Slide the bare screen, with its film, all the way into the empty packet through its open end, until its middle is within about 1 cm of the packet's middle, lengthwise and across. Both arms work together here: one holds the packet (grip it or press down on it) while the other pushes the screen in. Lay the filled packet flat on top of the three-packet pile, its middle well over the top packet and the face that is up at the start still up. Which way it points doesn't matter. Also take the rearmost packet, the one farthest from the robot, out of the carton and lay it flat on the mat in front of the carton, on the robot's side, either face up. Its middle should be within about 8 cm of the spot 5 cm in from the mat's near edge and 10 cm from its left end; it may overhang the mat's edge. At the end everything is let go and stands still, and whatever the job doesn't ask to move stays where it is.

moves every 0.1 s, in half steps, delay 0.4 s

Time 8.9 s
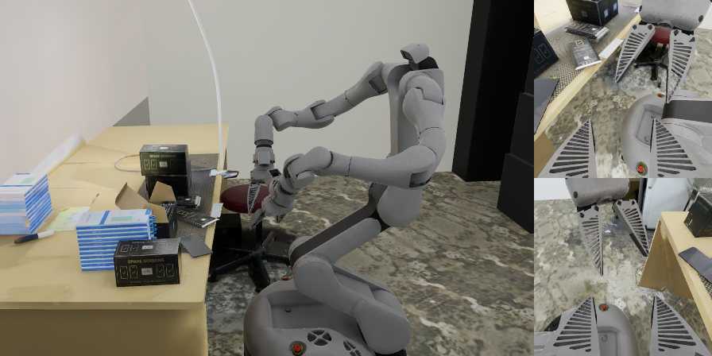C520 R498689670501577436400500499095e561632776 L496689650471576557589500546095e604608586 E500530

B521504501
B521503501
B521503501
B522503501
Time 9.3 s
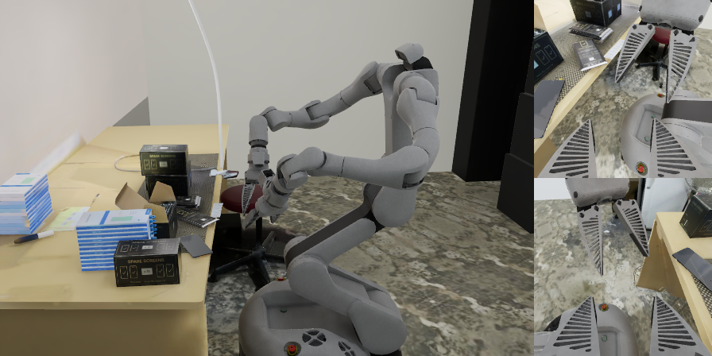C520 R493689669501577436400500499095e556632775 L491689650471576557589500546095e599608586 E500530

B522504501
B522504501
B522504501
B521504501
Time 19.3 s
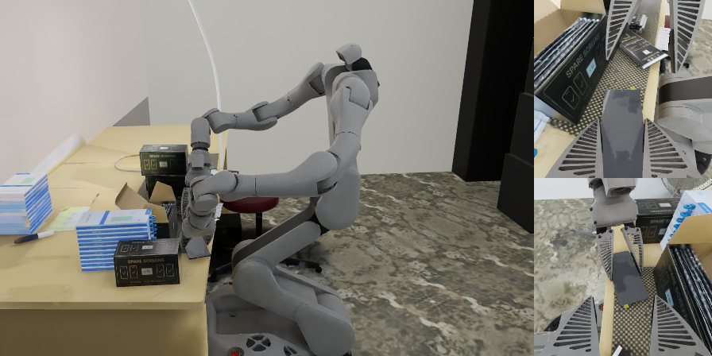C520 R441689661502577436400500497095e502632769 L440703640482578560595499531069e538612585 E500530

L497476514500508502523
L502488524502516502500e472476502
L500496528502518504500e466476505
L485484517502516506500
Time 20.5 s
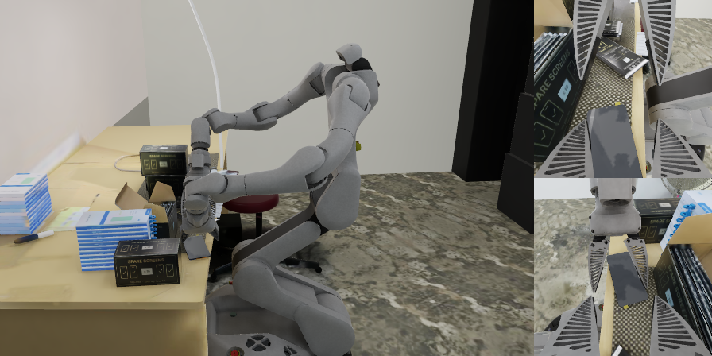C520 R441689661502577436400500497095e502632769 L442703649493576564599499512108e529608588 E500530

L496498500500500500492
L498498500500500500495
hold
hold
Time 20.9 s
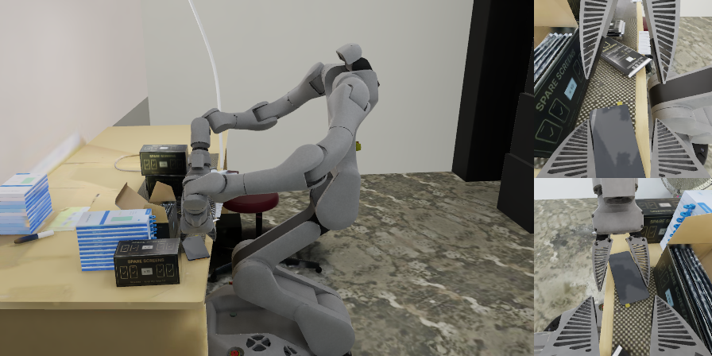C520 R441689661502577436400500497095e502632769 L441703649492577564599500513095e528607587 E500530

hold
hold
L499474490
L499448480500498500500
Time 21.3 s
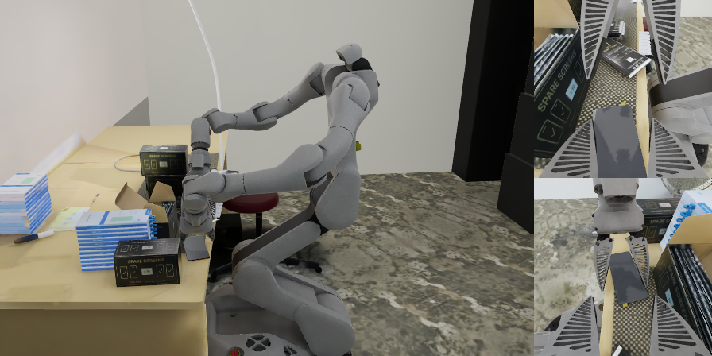C520 R441689661502577436400500497095e502632769 L441703649492577564599500512091e529606587 E500530

L499430460498490500518
L502428444496482500518
L505432434496478500510e547430461
L507436430494478500500e545428467
L496452448494488502500
L499484482
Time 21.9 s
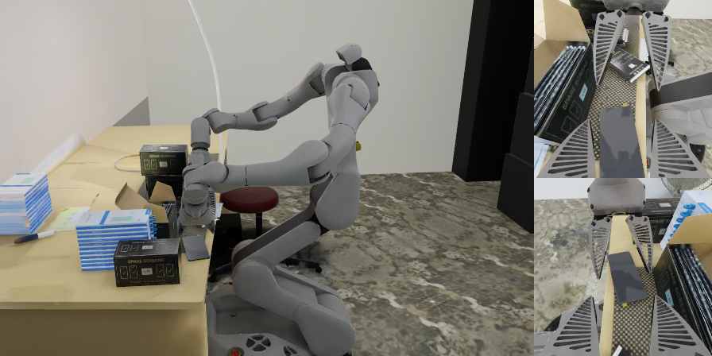C520 R441689661502577436400500497095e502632769 L440690642487577563598500519106e533600583 E500530

hold
hold
hold
R497512482504492500500
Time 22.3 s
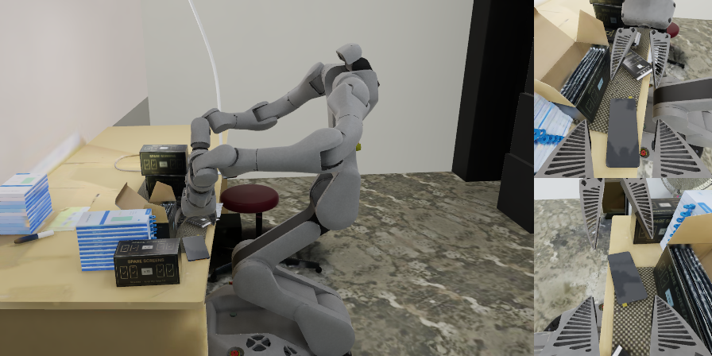C520 R441689662502577436400500497095e502632767 L441682634482578559596501528107e539592578 E500530

R495524462506484502500
R492518451506480502500
R493512457506484502500
R493506463504488502500
R498502478502492502500e484478479
R497502484502492502500e485478485
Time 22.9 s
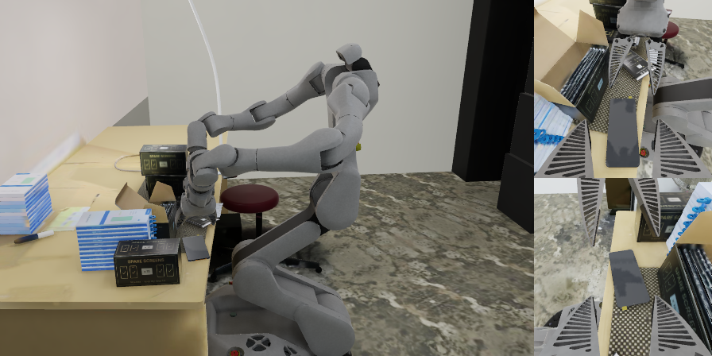C520 R441694657508579439401501489095e499629762 L441682634482578559596501528107e539592578 E500530

R491502485502494502500
R497502480502494500500
R503502482500494500500
R501502484500494502500
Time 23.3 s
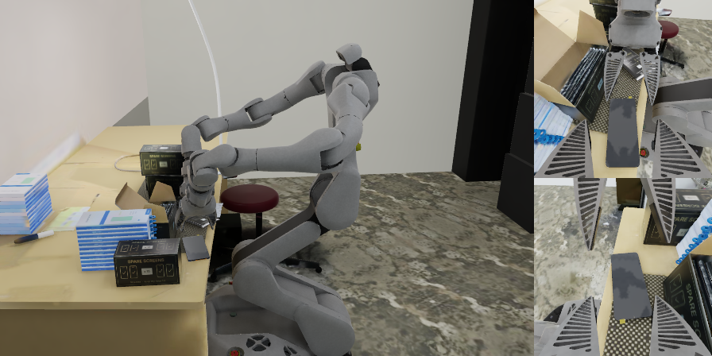C520 R440696652510581442402500482095e496625754 L441682634482578559596501528107e539591578 E500530

R501506488502494500500
R499504488502494500500e490478479
R499502488e489480485
R491492491
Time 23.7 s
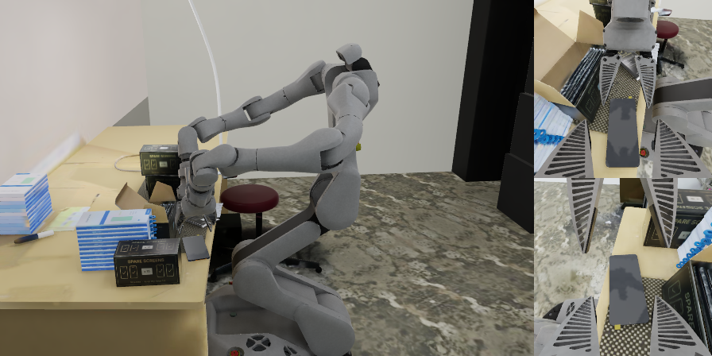C520 R440697649512581443402500479095e495622750 L441682634482578559596501528107e539591578 E500530

R498496494
R502498496
R502498496
hold
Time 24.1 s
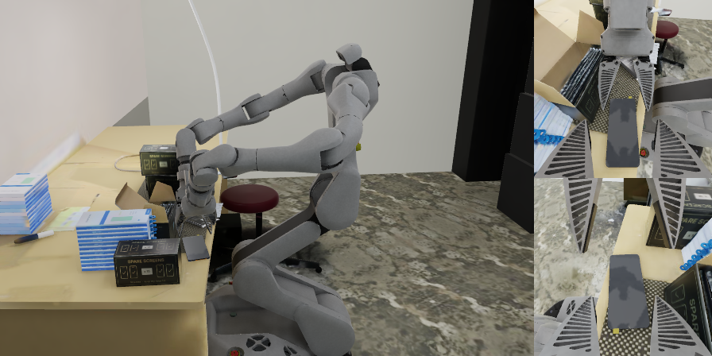C520 R439698648513582444403500477095e494620747 L441682634482578559596501528107e539591578 E500530

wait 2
R500510498500498500500
R498518498
R498518498
R500518500
R500518502
R500518502
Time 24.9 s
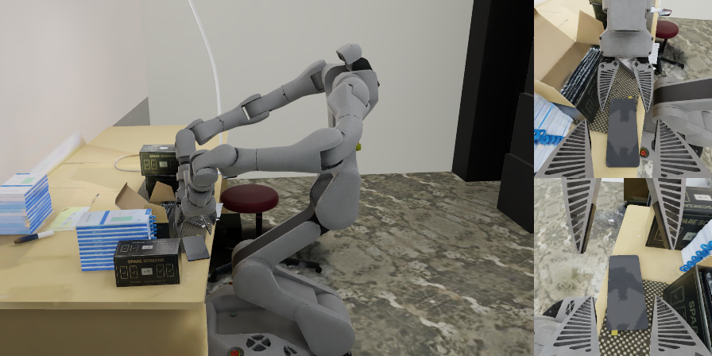C520 R439700647514582444403500476095e494620746 L441682634482578559596501528107e539591578 E500530

R502516502
R502518502
R502516502
R502512502502500500495e496494502
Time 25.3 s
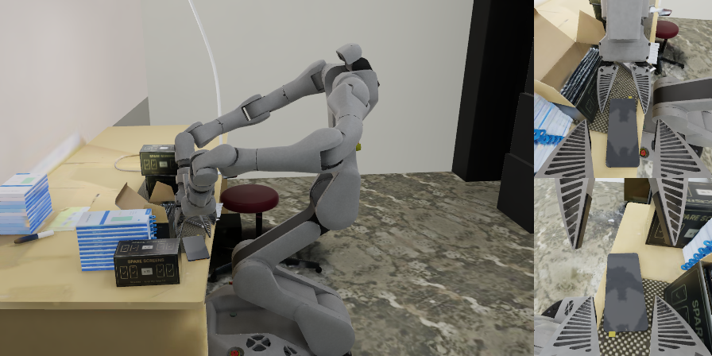C520 R439702647514581444403500476095e495620744 L441682634482578559596501528107e539591578 E500530

R502508504502498500495e496494504
R498500504502500500492
R500502502500500500492
R500502502500500500492
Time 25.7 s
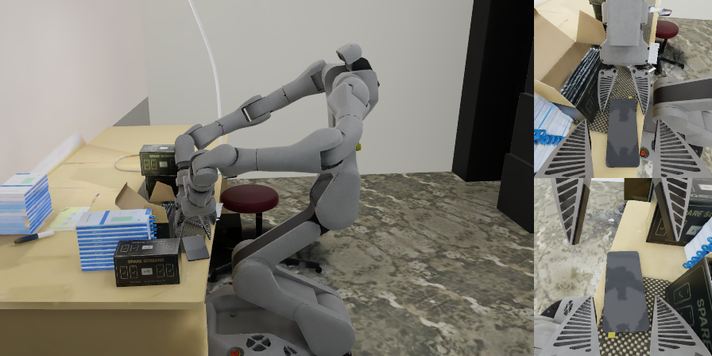C520 R439704647514582444403500476094e495620743 L441682634482578559596501528107e539591578 E500530

R500504502500500500492
R500504502502500500492
R500504502502500500492
R502502502500500500492
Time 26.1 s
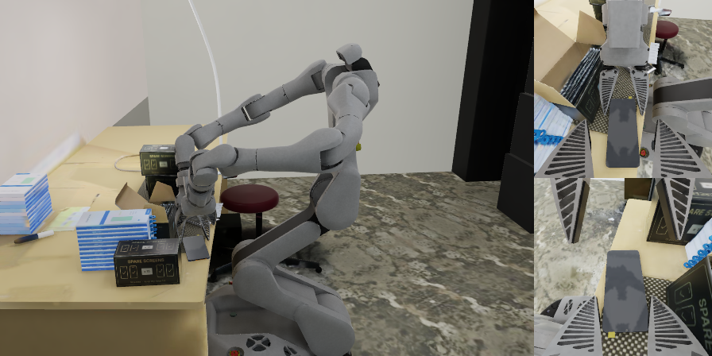C520 R439704647514582444403500476081e495620743 L441682634482578559596501528107e539591578 E500530

R504504502500500500492
R502504502500500498492
R502504502500500498495
R502504502500500500495
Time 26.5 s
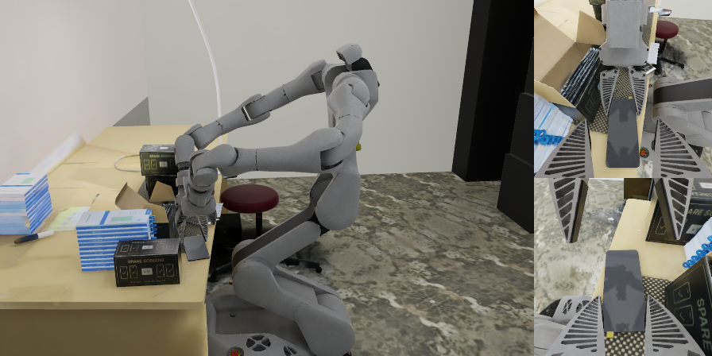C520 R439704647513582444403499476069e495620743 L441682634482578559596501528107e539591578 E500530

R502504502502500500506
R502504502
hold
hold
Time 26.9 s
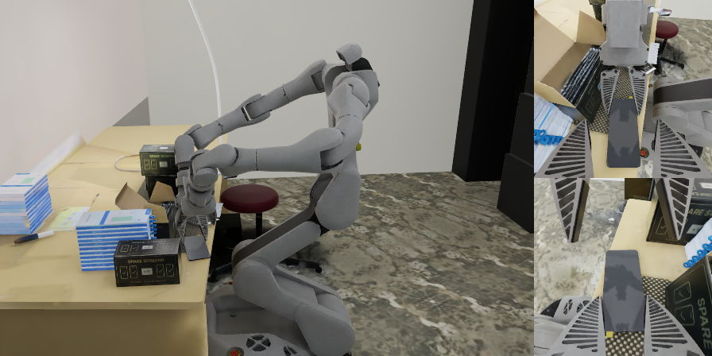C520 R439704647514582444403500476069e495620743 L441682634482578559596501528107e539591578 E500530

hold
hold
hold
hold
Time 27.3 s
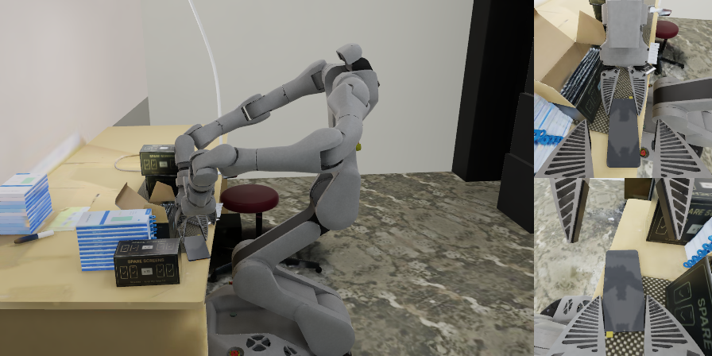C520 R439704647514582445403500476069e494620746 L441682634482578559596501528107e539591578 E500530

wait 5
R508484505500504500500
R512462507500508500500
R506462534498510500500
R502474560498510500500
R499484568500510500500
R499488570500510500500
R499488572498508500500
R499492576500508500500
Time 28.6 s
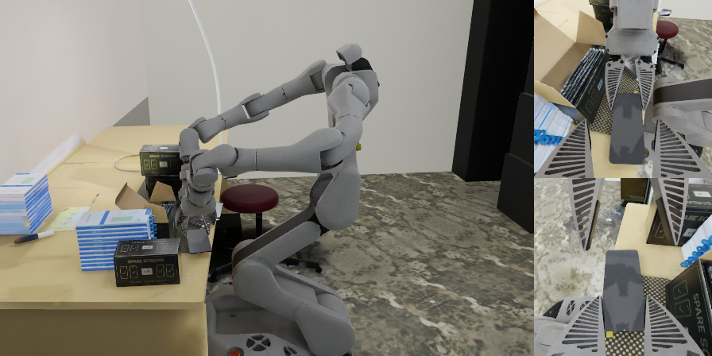C520 R441698653511582444402500481069e494621756 L441682634482578559596501528107e539591578 E500530

R496494550500506500500
R499492548498506500500 Le496488500
R500488560498508500500 Le496488500
R499492574500510500500 L490490495
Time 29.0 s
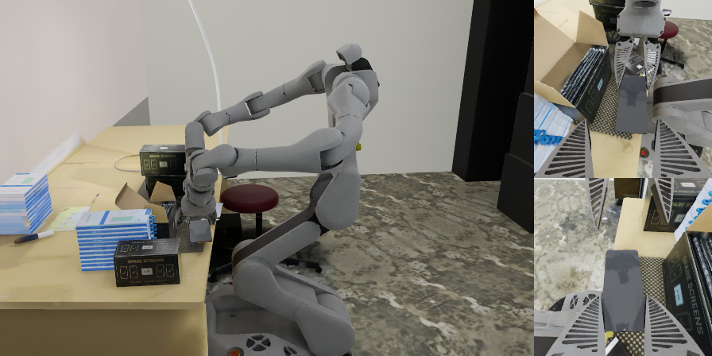C520 R441696669507582444401500487069e496622773 L441682634482578559596501528107e539591578 E500530

R498494550500506500500
R498494550498504500500 L504504530500492498500
R500488560498506500500 L502500560500484500500
R501490572498506500500 L507496569500482498500
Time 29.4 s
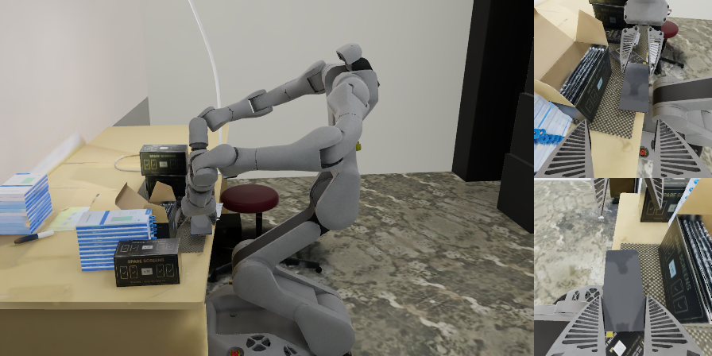C520 R441695680505582444400500492069e499622783 L441681633482578559596501528107e539590578 E500530

R501494548 L509502543500488498500
R501494548500502500500 L507502543500488498500
R500490558 L504498558500482498500
R497490570498502502500 L507498569500482498500
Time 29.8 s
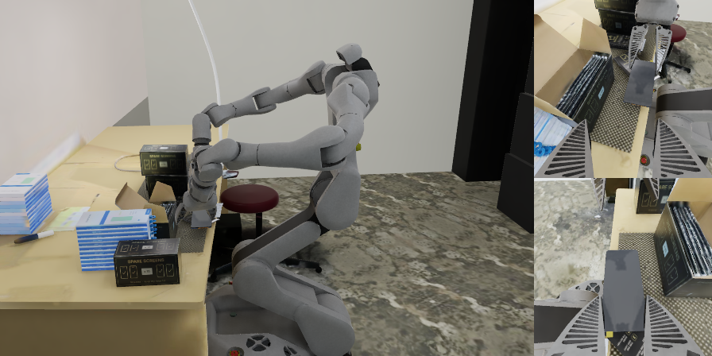C520 R441694691503582443400500496069e502621791 L440680643476578558593501536107e541589577 E500530

R499492546 L509504545500490498500e504520502
R501494546 L507506547500490498500e500530504
R500492558 L510514561500484498500
R497492570 L511508575502482498500
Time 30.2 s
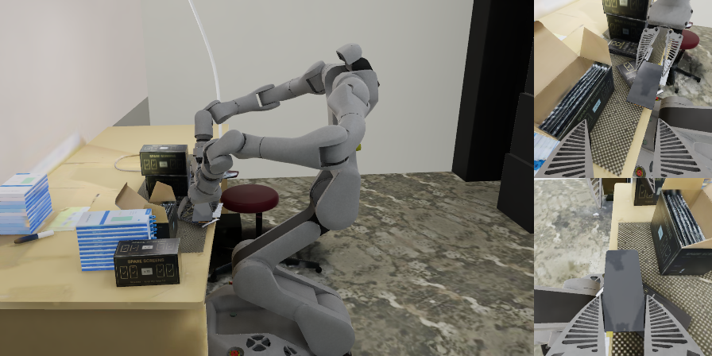C520 R441693703502582443400500497069e506619799 L440679654470578555588501547107e542590577 E500530

R497494548 L509508547500490498500
R495492548 L505514546500492498500
R496492560 L494514554500486498500
R495492572 L499516566502484498500
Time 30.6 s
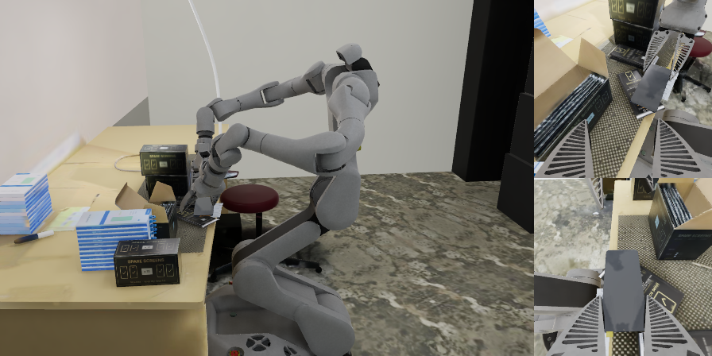C520 R441693715502582443400500497069e511617805 L440678665463577552583501556107e541596579 E500530

R497494548 L503512548502490498500
R495494548 L503522544500492498500
R496492560 L489526545500488500500
R495492572 L490528557502488498500
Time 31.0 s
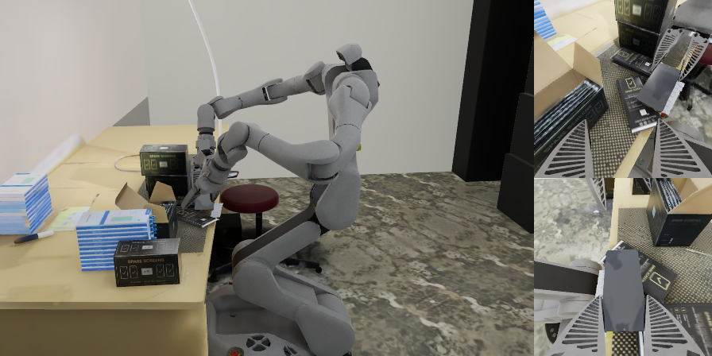C520 R440693727502582443400500497069e514615810 L438680674458577548577502564107e537605582 E500530

R497492546 L497520540502492498500e474512520
R495492546 L495522538502494498500e473502516
R496490556 L474520526498490502500
R494492560e507480515 L481524537500490500500
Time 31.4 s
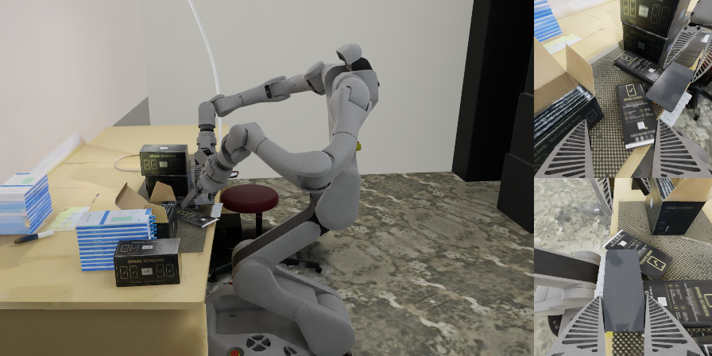C520 R440693740502582443400500497069e518613814 L436685684454576545571500571107e532614589 E500530

R495492548e505482512 L493524536500492498500
R484482525 L498526532500494498500e477502516
R492488503 L498524528500496498500e475492512
R496490496 L481508513500494502500
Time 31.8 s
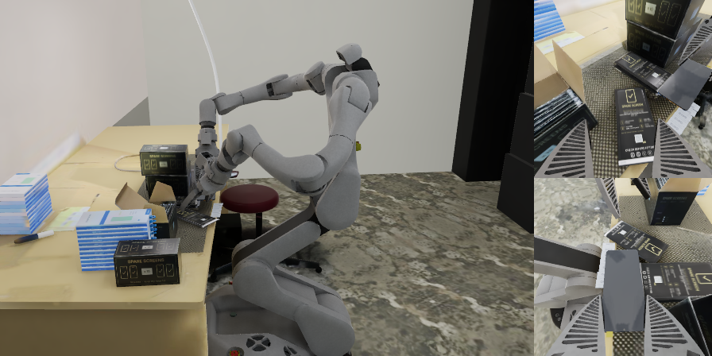C520 R441694749503582443400501497069e520611816 L432688689450576542566501575107e528618593 E500530

R496490496 L489512515500496500500
R496492494 L497514518500498498500
R496492494 L499512514498498498500e483492507
R496492496e496486504 L499510512498498500500e484488503
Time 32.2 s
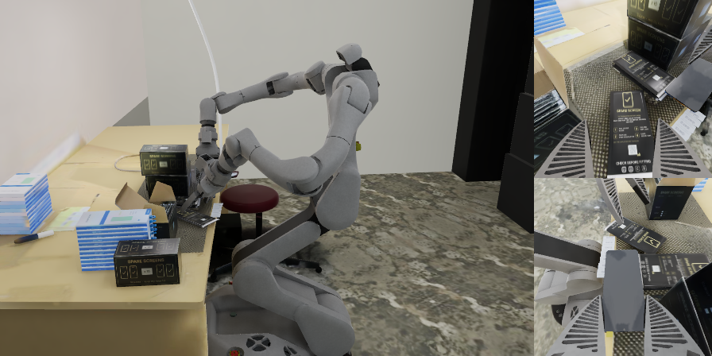C520 R439693753502582443400500497069e520610817 L430692694449576540562500579107e525621597 E500530

R498494498e496484504 L490504505500496502500
R488488501 L493508508
L499510510
R504506500 L502508506
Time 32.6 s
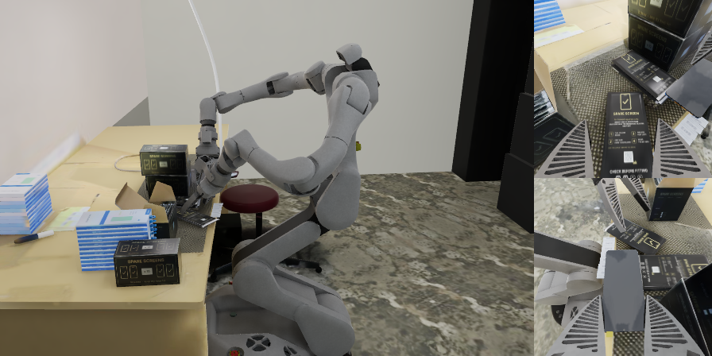C520 R440693752503582443400501497069e520609817 L430694697448576539560500580107e523622599 E500530

R504506500 L500504500
L500504500
L500504500
L500504498
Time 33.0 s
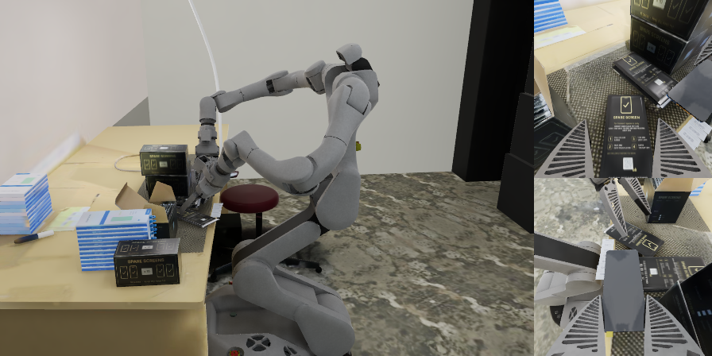C520 R439692752501582443400500497069e520608817 L429695698448576539559499581107e522622600 E500530

hold
hold
hold
hold
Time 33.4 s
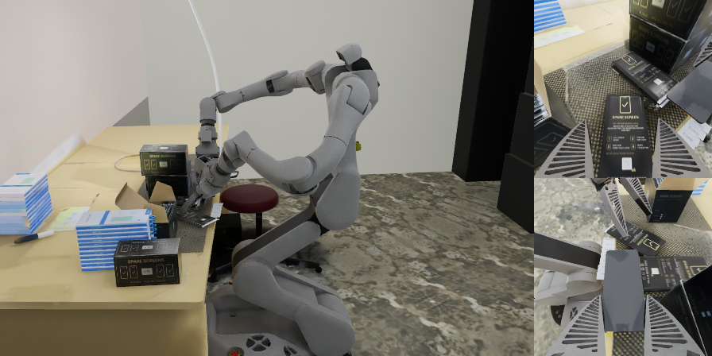C520 R439692752501582443400500497069e520608817 L429695698448576539560499580107e522621600 E500530

L502514502
L502526504
L507528509
L505516508
L506514506500500498500
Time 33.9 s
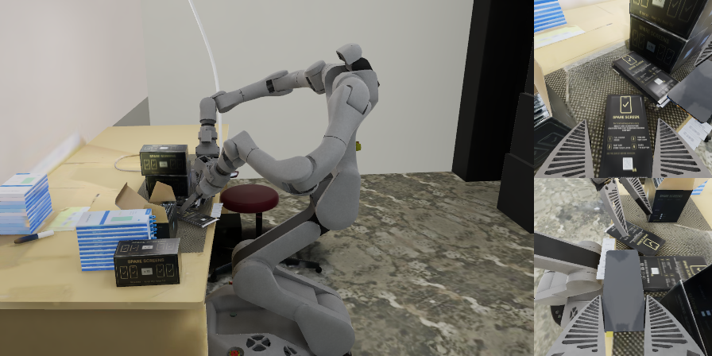C520 R439692752501582443400500497069e520608817 L429696698447576538559500581107e522622600 E500530

L506514506
L504514506
L504514506
L506512506
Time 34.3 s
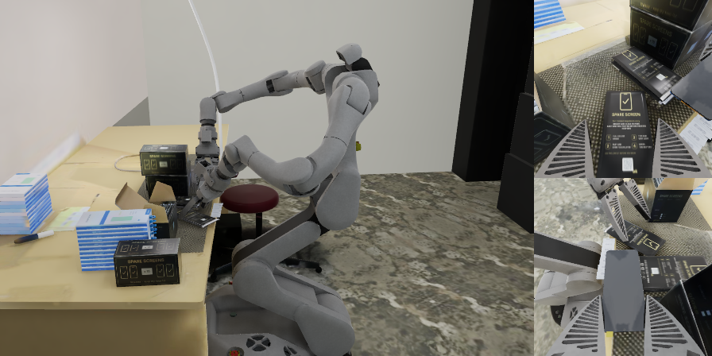C520 R439692752501582443400500497069e520608817 L429700698448576538559500581107e522623601 E500530

L506512504e494496502
L504514504e494496502
L500504502500500498495
L502502502500500498495
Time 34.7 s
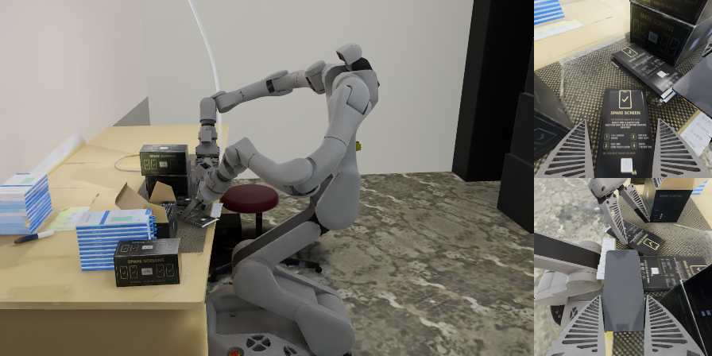C520 R439692752501582443400500497069e520608817 L429702699448576538559500581107e522623602 E500530

L504500504500500498492
L506502504500502498492
L506500504502502498492
L506502502500500498492
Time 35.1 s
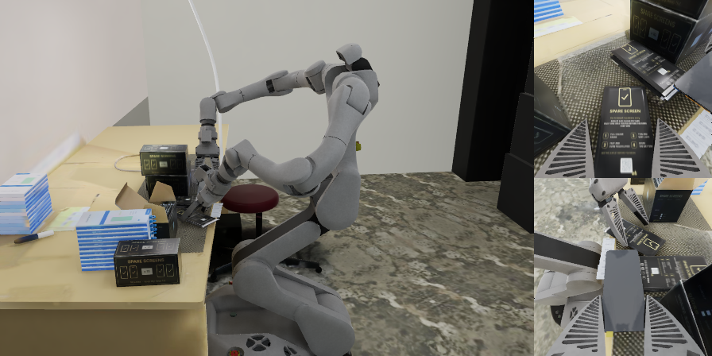C520 R439692752501582443400500497069e520608817 L429704699448577537559501581102e522623602 E500530

L502500502500500500492
L504500504502502500492
L502500502502500500492
L498500498500500500492
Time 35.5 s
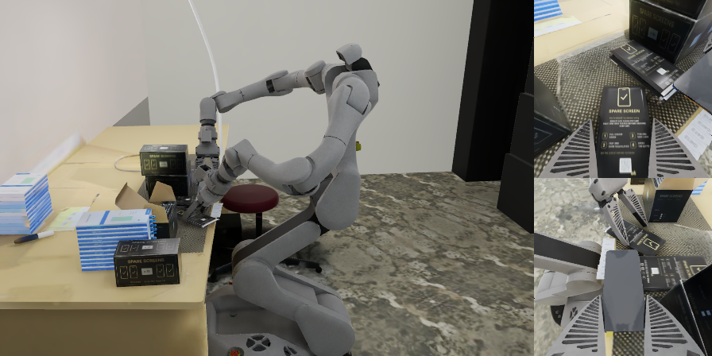C520 R439692752501582443400500497069e520608817 L430704699448577537559501581087e522623602 E500530

L498500498498500500495
L500500500500500500506
hold
hold
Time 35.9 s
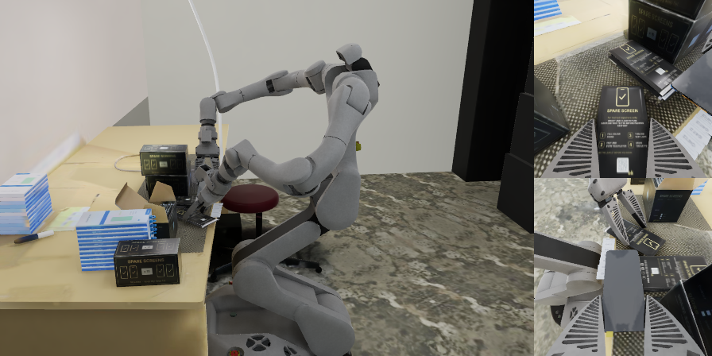C520 R439692752501582443400500497069e520608817 L430704699448577538559500581085e522623602 E500530

hold
hold
L504484494500506500500
L509466487500512500500
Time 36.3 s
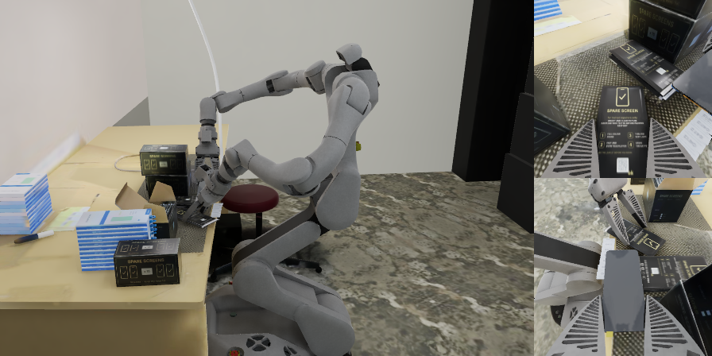C520 R439692752501582443400500497069e520608817 L430704699448577538559500581085e522622601 E500530

L510472469498524502500
L513488459498534502500
L506494440498536502500
L501492436500536502500
L499492424500534502500
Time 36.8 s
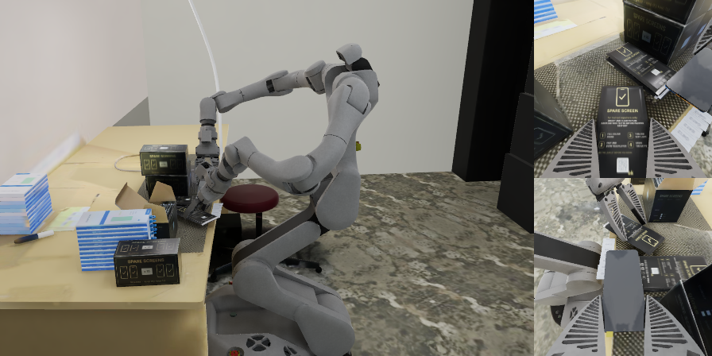C520 R439692752501582443400500497069e520608817 L434700697455577546570499571085e523615596 E500530

L500492420500534504500
R500504470e492490499 L500492418498532504500
R502508442498502500500e488494495 L502494420498532502500
R494494447 L498494442500522502500
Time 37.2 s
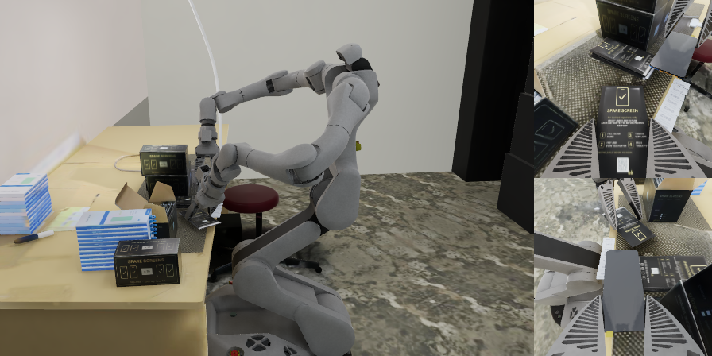C520 R439692752501582443400500497069e520607817 L437700688468576556585498552085e524605589 E500530

R500502448 L498494444500520502500
R502506438 L509498434500528502500
R504506444 L502498442500522502500
R506506444498502498500 L502498442500522502500
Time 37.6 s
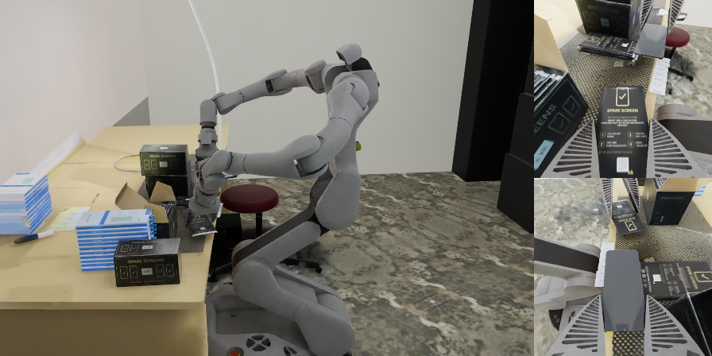C520 R439693744501582442400499498069e518607817 L439699672481576562595499530085e525598586 E500530

R505508436 L507500434500530502500
R508508446 L502500446500524502500
R510510443 L496498478500510502500
R507512436 L496500496
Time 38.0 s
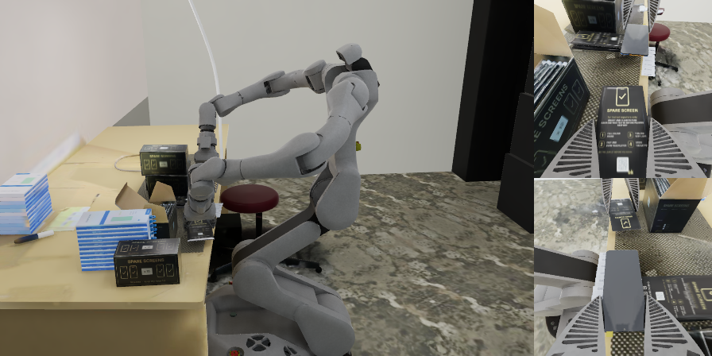C520 R439694734500581442400499499069e516608815 L441699662491576564599499514085e524597586 E500530

R508510450
R509508459498500498500
R507510460
R509510463
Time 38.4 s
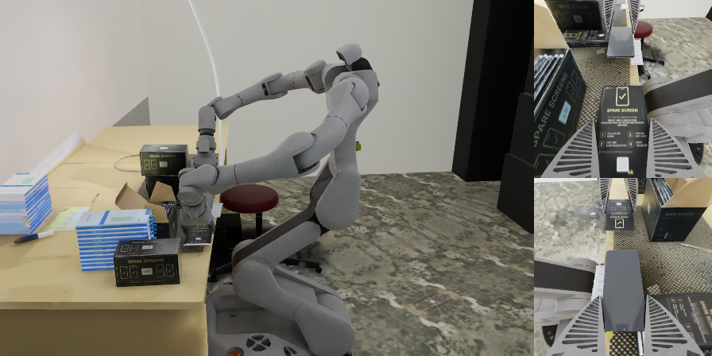C520 R439695723500581441400500500069e513610812 L442698655497576565600500504085e521597588 E500530

R508508473 Le496484498
R508508478 Le494482500
R508508478 L486486499
R507508480
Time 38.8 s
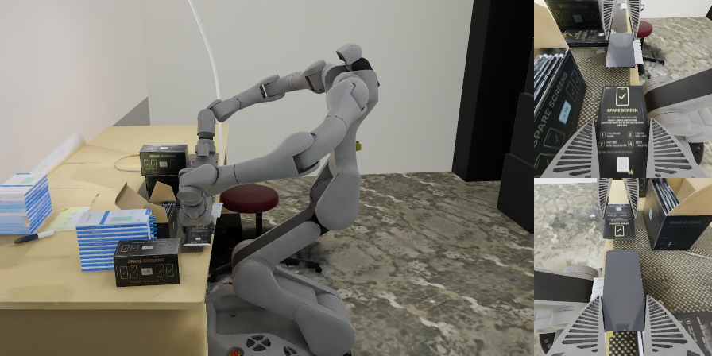C520 R439696716500581441400500500069e511612809 L442699655497576565600500504085e521597588 E500530

R507508482 L504502500
R507508484
R507508486
R505508486
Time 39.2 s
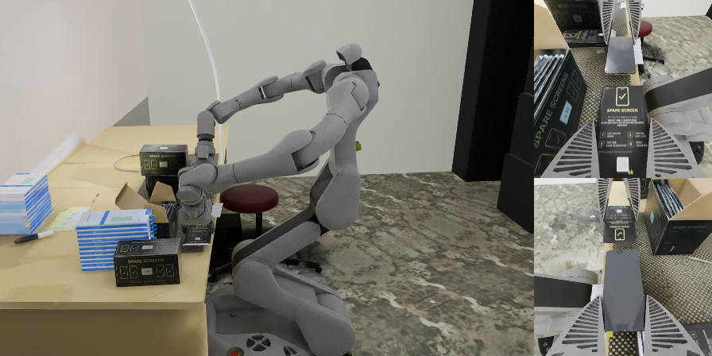C520 R439697712500581441400500500069e509613807 L441699655497576565600501504085e520596589 E500530

R505508488 Le494484500
R504506494 Le494486500
R506506498 L488490499
R506506500
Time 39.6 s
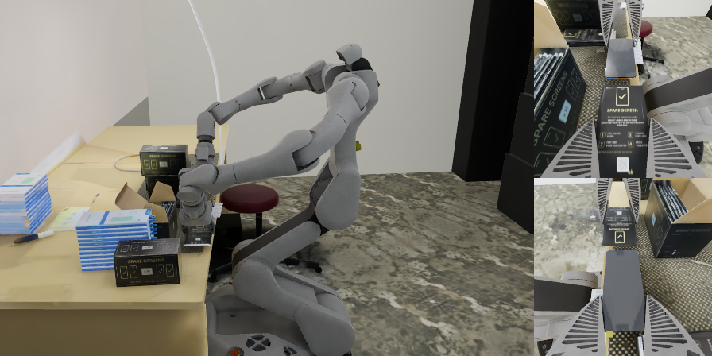C520 R439697709500580441400500500069e508613806 L442699655498576565600500504085e520595589 E500530

R506506500 L506508498
R504502500 L506506498
hold
hold
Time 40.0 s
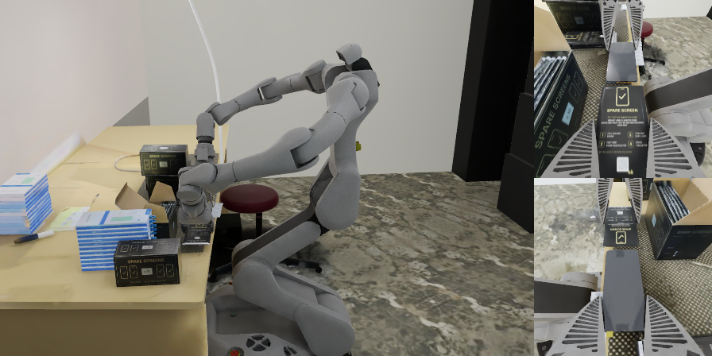C520 R440698709500581441400500500069e508614805 L441698655497576565600500504085e519594589 E500530

hold
hold
R502500494
R503498490
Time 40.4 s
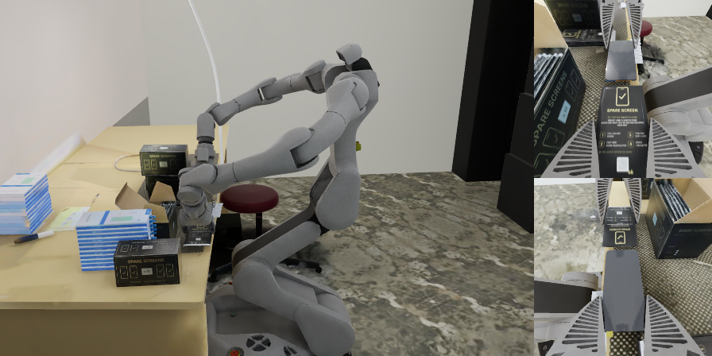C520 R440698709500581441400500500069e508614805 L442699655497576565600500504085e519594589 E500530

R501498492
R499498492
R499496488
R501496490
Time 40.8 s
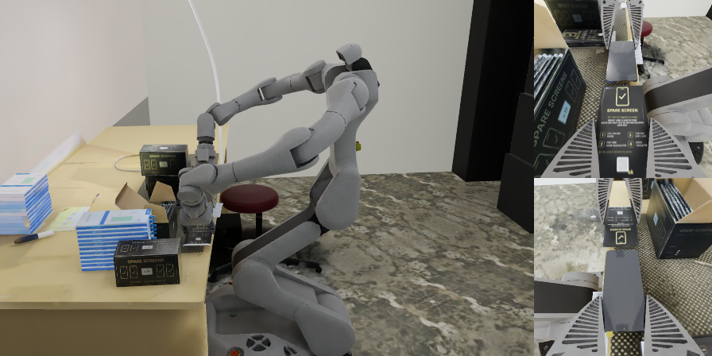C520 R441698708501581441400501500069e508614805 L442699655497576565600500504085e519594589 E500530

R498496496
R496496498
R494498500
R494498500
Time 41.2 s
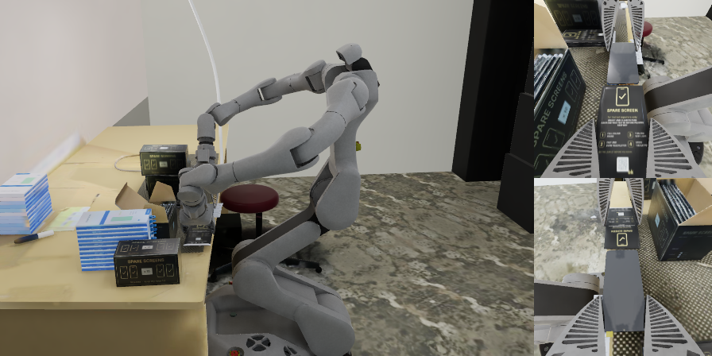C520 R441698706501581441400501500069e508614805 L442699655497576565600500504085e519594589 E500530

R496498500
R496498500
R496498500
R496498500
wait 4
R501498492
R501496486
R502498478
R502500470
R505500456
